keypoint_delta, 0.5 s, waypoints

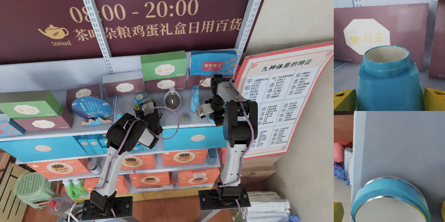R 218 853 552, 0 100 -1, -26 1 96, 86. L -153 825 620, -46 -3 89, 89 2 46, 58. Camera 867, -2 82 57, 100 3 0

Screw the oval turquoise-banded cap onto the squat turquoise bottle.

R500500500484500558516499441 L501465498464491482537492519
